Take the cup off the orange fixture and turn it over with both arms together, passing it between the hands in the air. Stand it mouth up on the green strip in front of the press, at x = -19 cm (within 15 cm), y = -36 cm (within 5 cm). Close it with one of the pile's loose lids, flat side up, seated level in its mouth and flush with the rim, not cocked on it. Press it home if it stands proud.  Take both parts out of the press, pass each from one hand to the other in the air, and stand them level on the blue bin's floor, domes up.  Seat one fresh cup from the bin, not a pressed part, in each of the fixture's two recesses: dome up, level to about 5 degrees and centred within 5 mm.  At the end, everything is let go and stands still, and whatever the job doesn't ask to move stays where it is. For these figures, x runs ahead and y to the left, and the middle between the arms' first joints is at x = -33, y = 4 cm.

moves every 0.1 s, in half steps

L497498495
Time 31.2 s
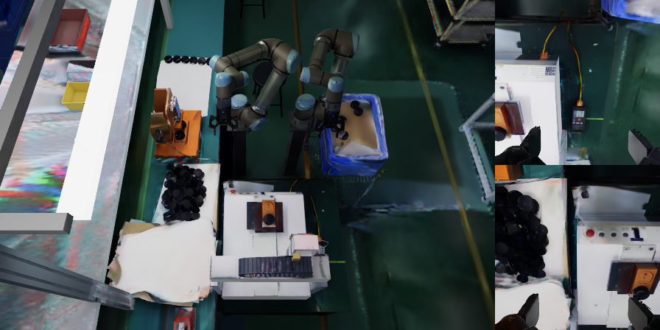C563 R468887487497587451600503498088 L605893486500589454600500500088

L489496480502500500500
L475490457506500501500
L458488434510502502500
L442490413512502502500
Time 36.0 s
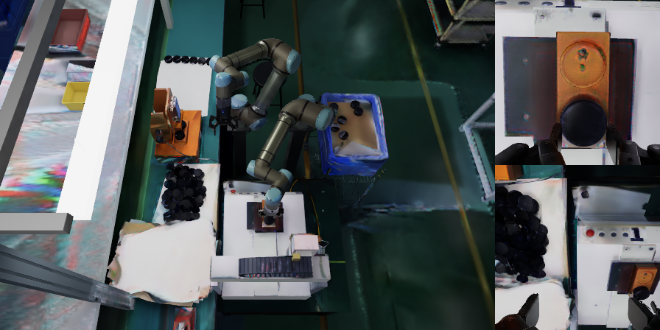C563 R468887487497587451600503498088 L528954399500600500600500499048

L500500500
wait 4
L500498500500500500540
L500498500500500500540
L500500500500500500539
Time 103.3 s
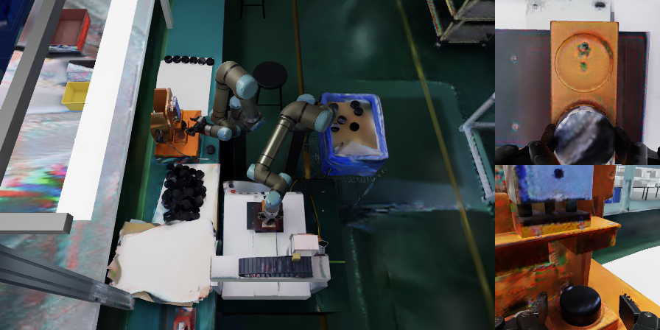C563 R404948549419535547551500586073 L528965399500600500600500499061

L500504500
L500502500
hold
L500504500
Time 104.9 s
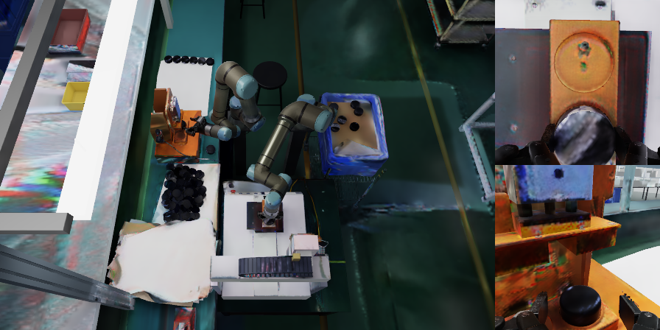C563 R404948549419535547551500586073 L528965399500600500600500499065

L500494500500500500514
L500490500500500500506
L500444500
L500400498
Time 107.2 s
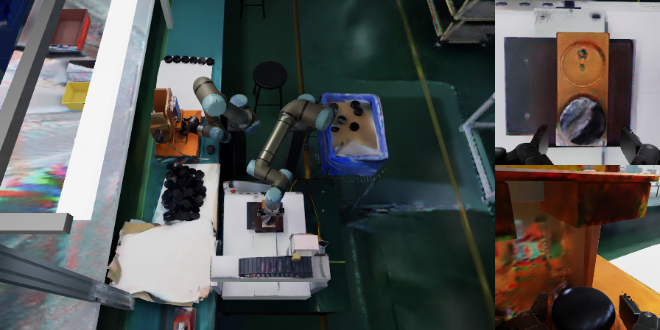C563 R391960557419535547551500586073 L528953399500600500600500499075

R498502502
hold
hold
hold
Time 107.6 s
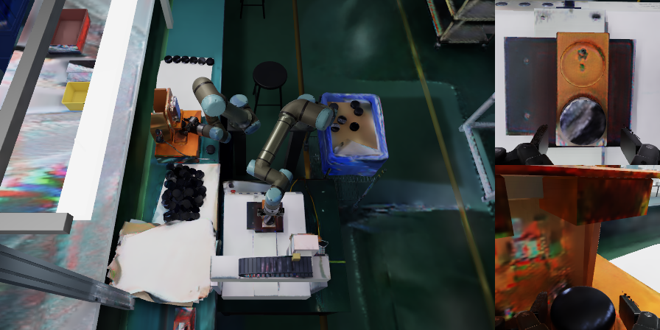C563 R391960557419535547551500586073 L528953399500600500600500499075

hold
R500500500500500500476
R498500500500500500476
R498500500500500500476
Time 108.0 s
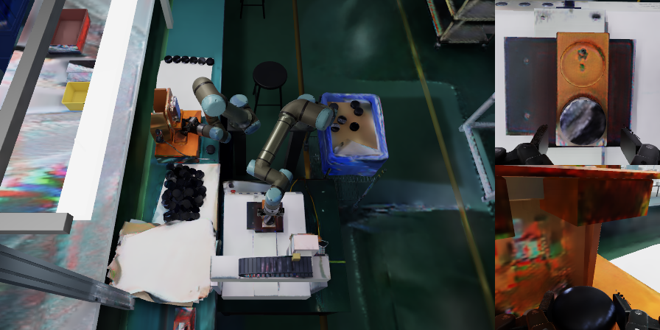C563 R390960557419535547551500586061 L528953399500600500600500499075

R500498500500500500487
R500498500500500500488
R500498500500500500488
R500488500
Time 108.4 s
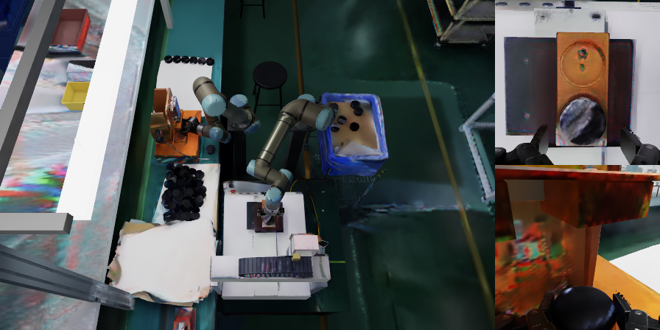C563 R390960557419535547551500586061 L528953399500600500600500499075

R500474500
R504462499
R507462495
R534454479
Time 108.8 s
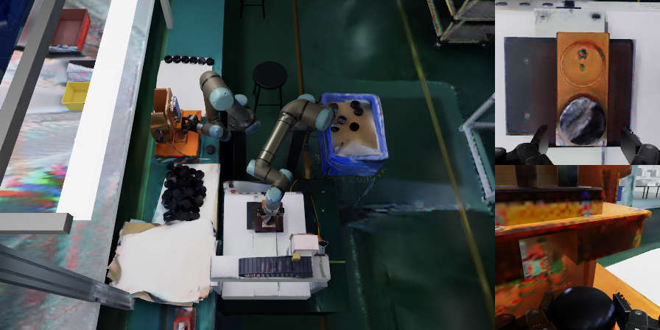C563 R391954556419535548551500586061 L528953399500600500600500499075

R556448467
R574440458
R572442457
R545462471
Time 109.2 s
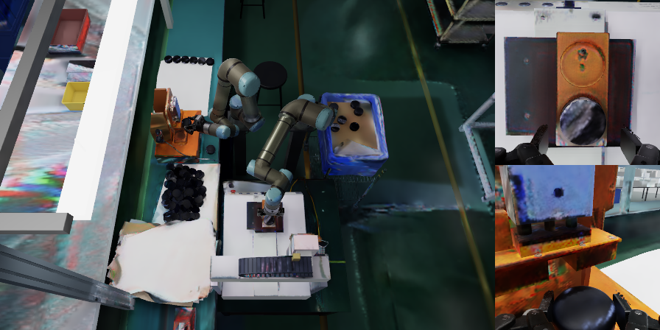C563 R403944549419535547551500586061 L528953399500600500600500499075

R518484487
hold
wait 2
L501494504500502500500
L503480517500510500500
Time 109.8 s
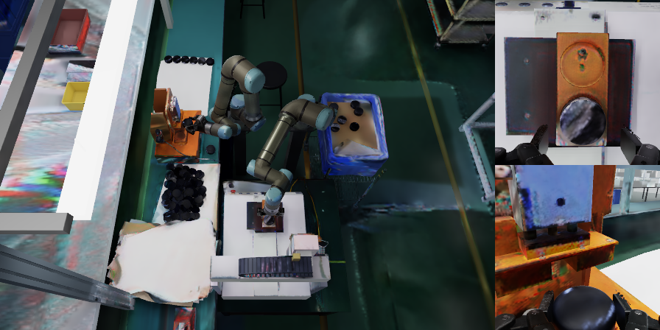C563 R405943549419535547551500586061 L528952399500600500600500498075

L508460536502520500500
L513438555502532500500
L518422572504540503500
L522410587504548503500
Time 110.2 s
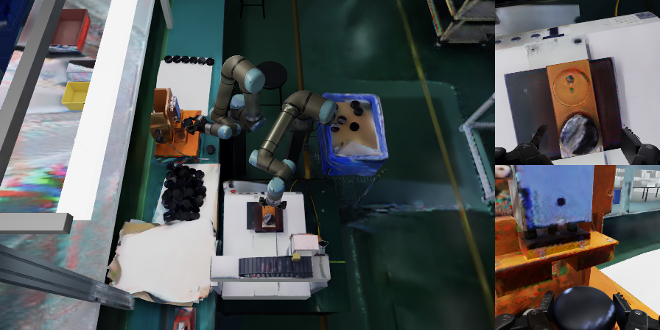C563 R405943549419535547551500586061 L531940410499600502598501478075

L527404602504554503500
L532402613504558503500
L538404622503562505500
L541408627505562505500
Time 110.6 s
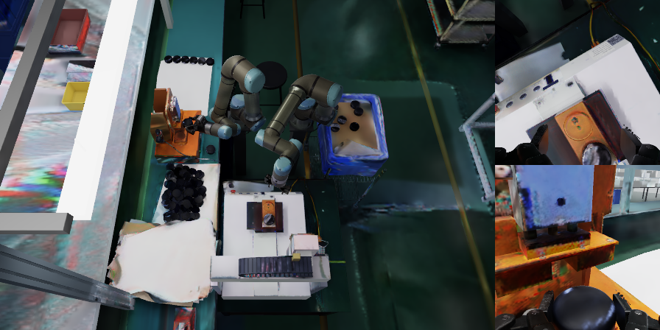C563 R405943549419535547551500586061 L537922430498600504583504444075

L545416629505562505500
L545426627505560505500
L546436623503558507500
L543446615503552507500
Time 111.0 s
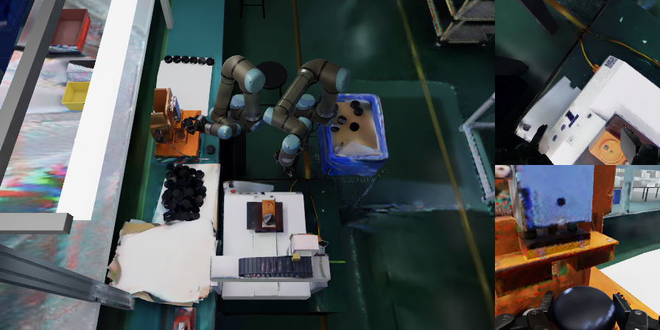C563 R405943549419535547551500586061 L545909454497600508556508417075

L540458600501546504500
L533470583501538504500
L526480563501528504500
L516488539502518502500
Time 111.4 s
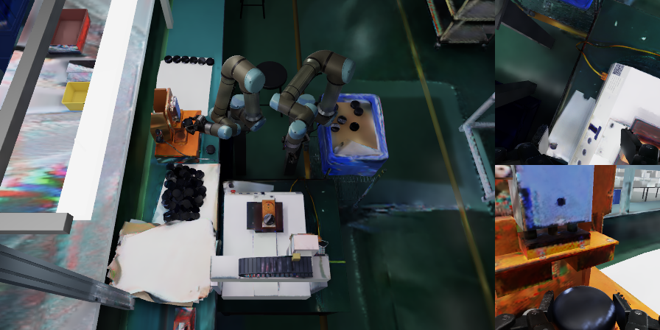C563 R405943549419535547551500586061 L551903468496599509536510407075

L507496517502508500500
hold
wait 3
R502502490500496498490
R504506462499484496490
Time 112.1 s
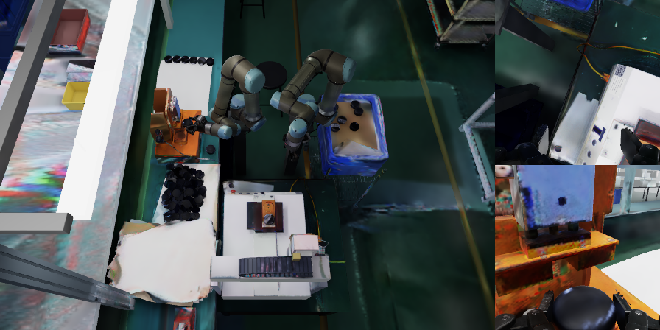C563 R405943547418535546549500587061 L552903469496599510533511406075

R512512417495468491490
R526518371494450487490
R549520330492432485490
R579518298495418483490
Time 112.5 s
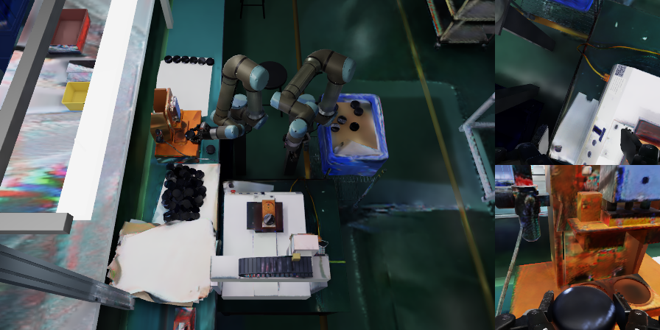C563 R411947523411544515517500599061 L552903469496599510533511406075

R617510276495404483490
R662500266494394485490
R709488272494386489490
R755476292495382495490
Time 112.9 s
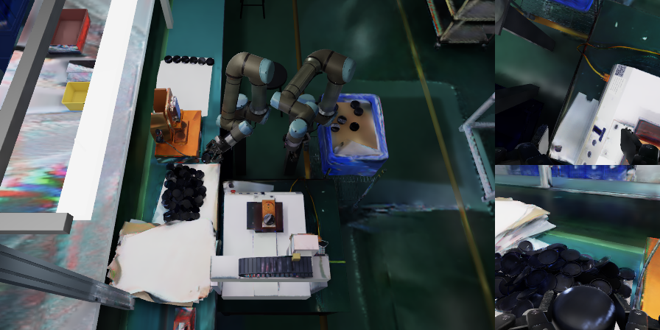C563 R442947481426551456451505587061 L552903469496599510533511406075

R675480378496424499490
R695472401494424501490
R737460417491412503490
R711464430493424503490
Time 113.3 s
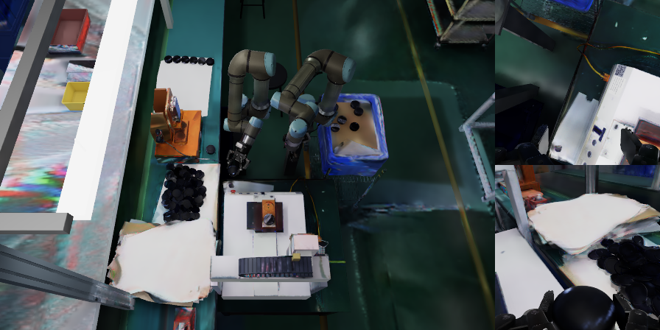C563 R482941461460548422413507548061 L552903469496599510533511406075

R707460464491428505490
R730454486489422506490
R702460492489432506490
R680460516489440506490
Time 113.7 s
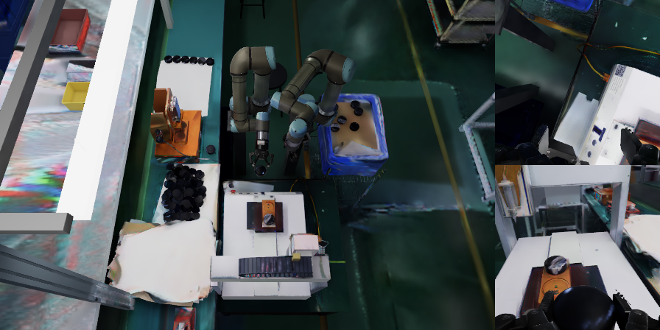C563 R517935458494543410401505509061 L552903469496599510533511406075

R677458532487440506490
R715448551485426508490
R656460549487446504490
R593474536491468503490
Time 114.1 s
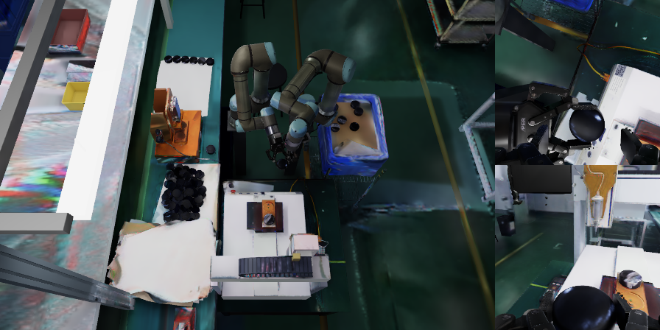C563 R550927466529535411405501470061 L552903469496599510533511406075

R540488517496488501490
R509496506
hold
hold
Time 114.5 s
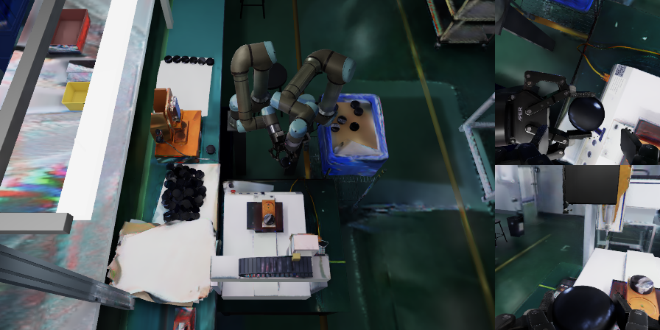C563 R553926467531534411406500467061 L552903469496599510533511406075

hold
L496532497
L493600495
L494664501
L499652508
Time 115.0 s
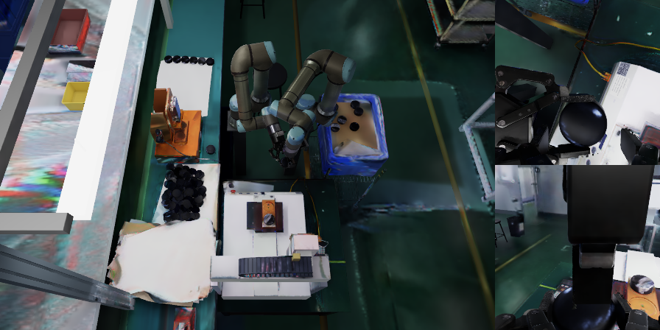C563 R553926467531534411406500467061 L551922469496599510533511406075

L501582508
L499522504
hold
hold
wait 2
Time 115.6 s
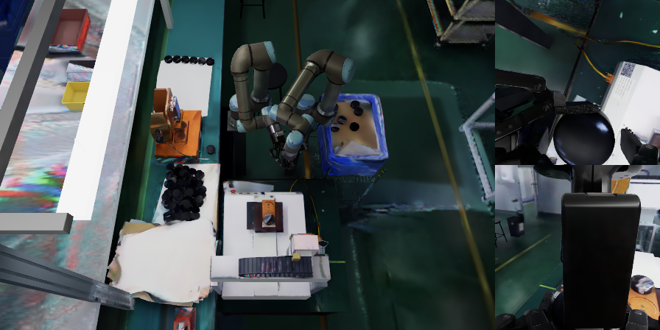C563 R553926467531534411406500467061 L551928470496599510533511406075

L500500502500500500474
L500498502500500500474
L500498502500500500474
L500498500500500500487
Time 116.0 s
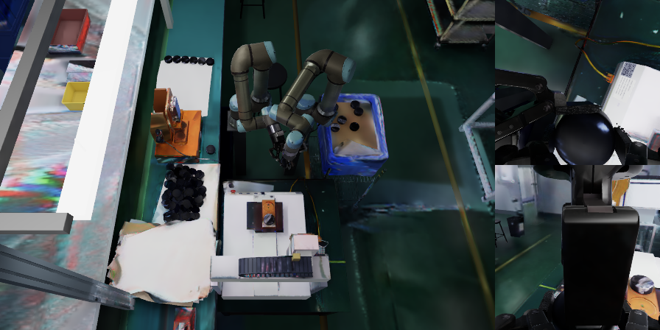C563 R553926467531534411406500467061 L551928470496599510533511406062

L500498500500500500487
L500498500500500500487
R500500500500500500514
R500498500500500500512
R500498500500500500512
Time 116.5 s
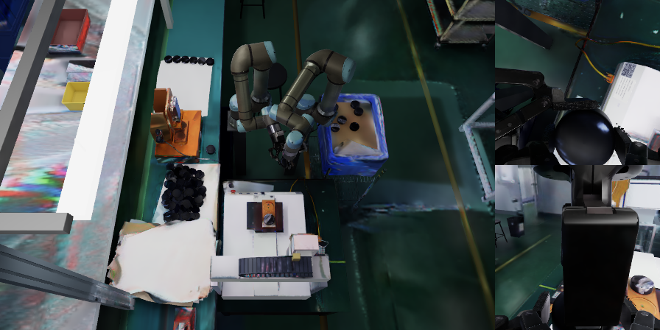C563 R553926467531534411406500467069 L551928470497599510533511406062

hold
hold
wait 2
L500488500
L500476500
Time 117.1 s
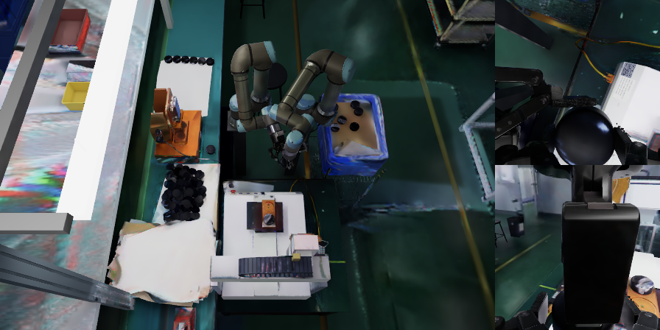C563 R553926467531534411406500467073 L551927470496599510533511406062

L500442500
L500416500
L500394500
L500394500
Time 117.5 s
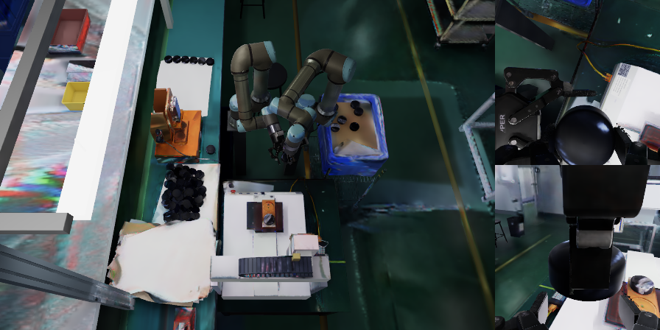C563 R553926467531534411406500467073 L551911470496599510533511406062

L500432500
L500472500
hold
L500504500
L500504500
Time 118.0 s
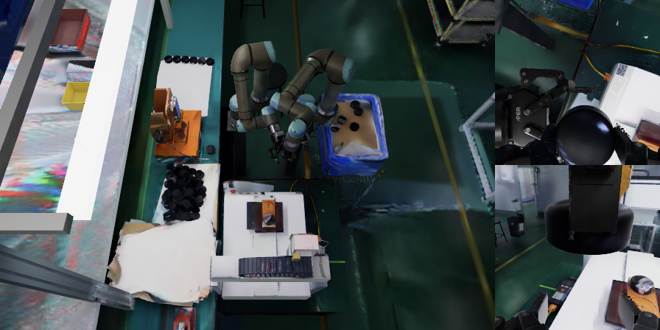C563 R553926467531534411406500467073 L551905470496599510533511406062

hold
hold
hold
R485502491500502500500
R441502468500514500500
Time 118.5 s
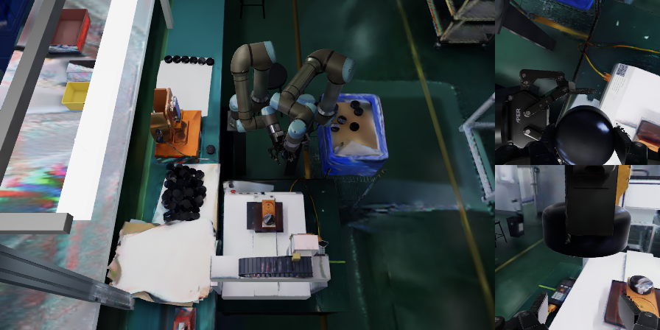C563 R551926466530534411405500468073 L551905470496599510533511406062

R379502439500528500500
R318500422500542500500
R276500421500552500500
R253500438500556500500
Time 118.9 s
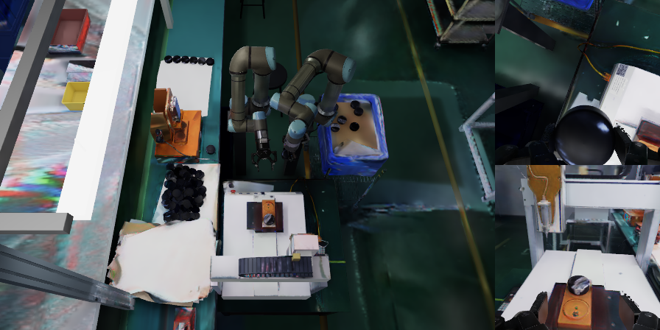C563 R518926453505534406400500494073 L551905470496599510533511406062

R250502457500556500500
R270502479500548500500
R316500497500538500500
R382500504500524500500
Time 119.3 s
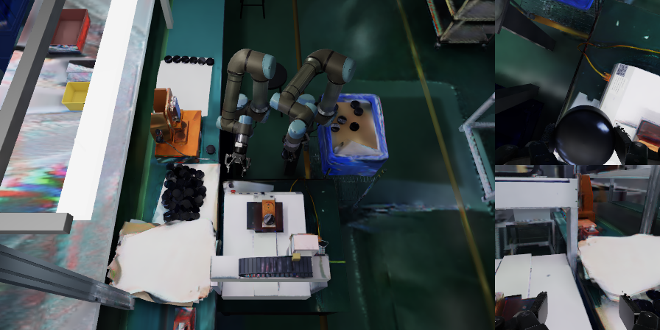C563 R479926449478534409403500523073 L551905470496599510533511406062

R449500503500512500500
R487500502
hold
hold
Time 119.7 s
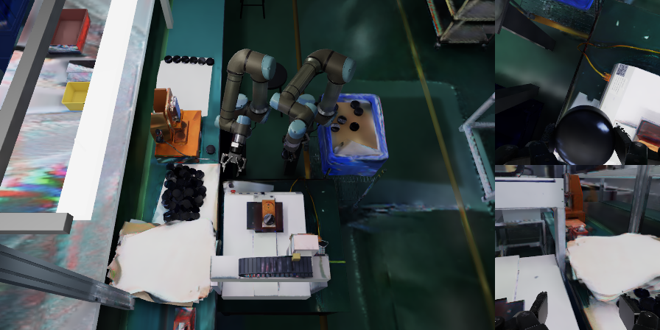C563 R475926449475534409404500527073 L551905470496599510533511406062

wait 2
L507502497
L530510489500494500490
L565522477500486500490
L603532469500476500490
L636542466500472500490
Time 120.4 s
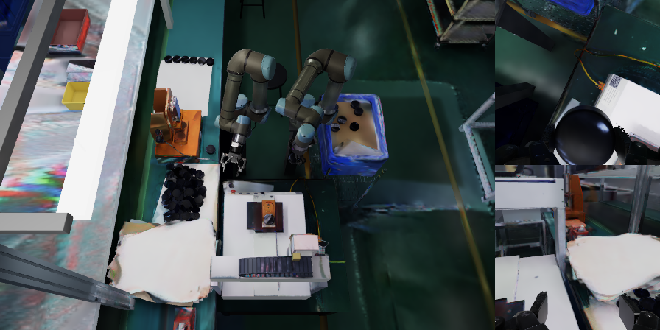C563 R475926449475534409404500527073 L561909467496599510540511409062

L667552472500466500490
L694560482500462500490
L715566500500456500490
L732570521500454500490
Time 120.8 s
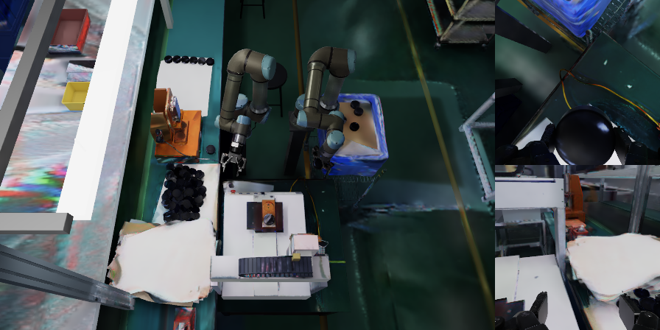C563 R475926449475534409404500527073 L600921463493599508564511424062

L740574547500450500490
L741574573500450500490
L734576601500448500490
L722576625500450500490
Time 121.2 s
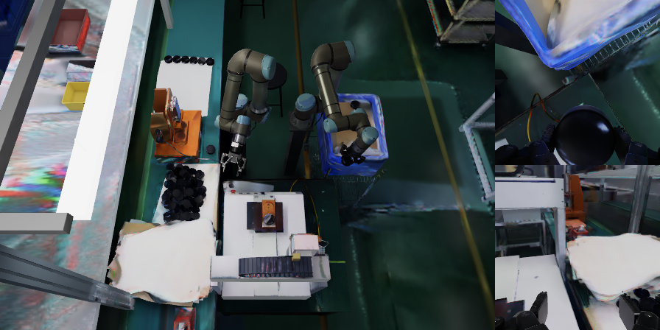C563 R475926449475534409404500527073 L644935478491599506585511448062

L702574646500450500490
L678570660500452500490
L650566668500454500490
L624560665500458500490
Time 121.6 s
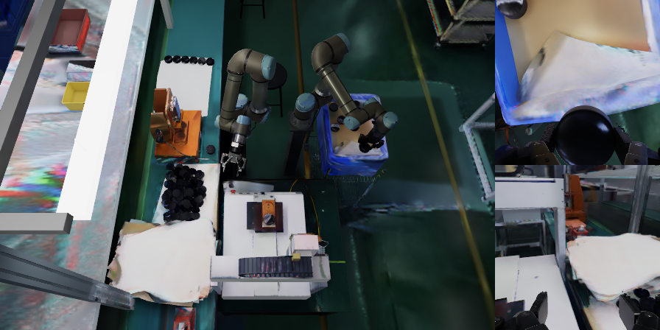C563 R475926449475534409404500527073 L675948507490599503596511476062

L599554657500462500490
L574546640500468500490
L553536619500474500490
L534526589500480500490
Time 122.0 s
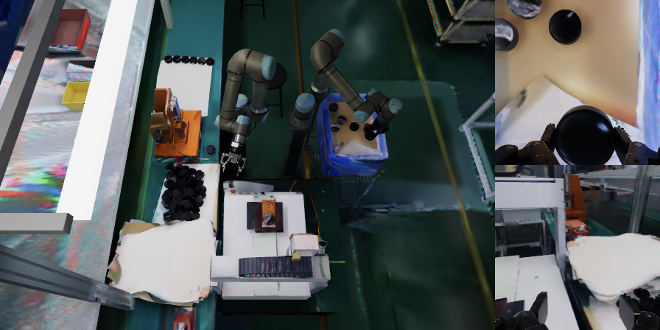C563 R475926449475534409404500527073 L688955529489599501599511494062

L519516556500488500490
L508508526
L503500507
hold
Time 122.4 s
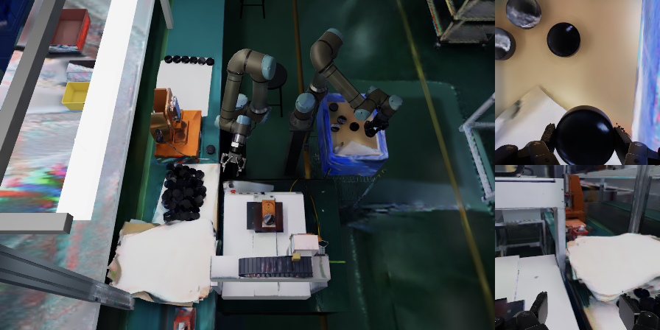C563 R475926449475534409404500527073 L690957536489599500599511499062

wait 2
L503518505
L508564522
L509620544
L504648561
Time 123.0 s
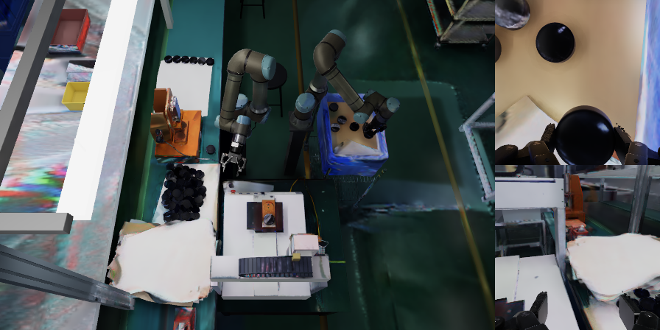C563 R475926449475534409404500527073 L691971541489599500599511499062

L493640564
L491596551
L493546527
L499510508
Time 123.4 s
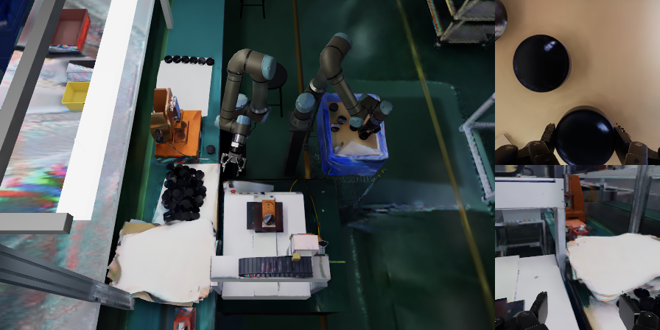C563 R475926449475534409404500527073 L690987549489599500599511499062

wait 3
L500502500
L500504500
L500504500
L498506500
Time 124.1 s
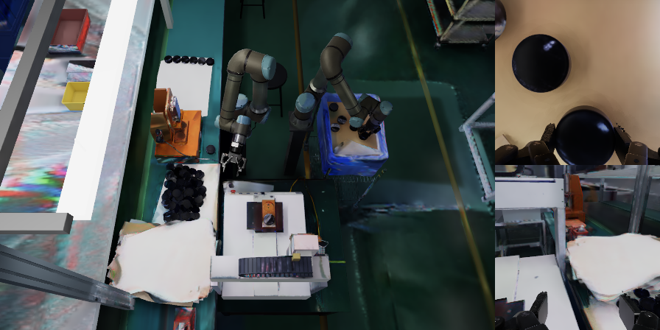C563 R475926449475534409404500527073 L690987549489599500599511499062

L498506500
L500506500
L500504500
hold
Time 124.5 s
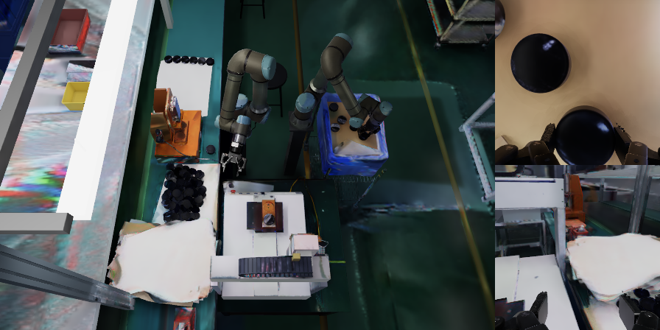C563 R475926449475534409404500527073 L690988549489599500599511499062

L500504500
L500504500
L500504500
L498504500
hold
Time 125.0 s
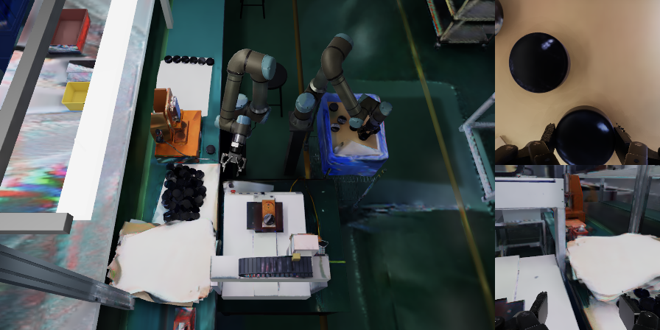C563 R475926449475534409404500527073 L690989548489599500599511499062

L498504502
hold
L500504500
hold
L500504500
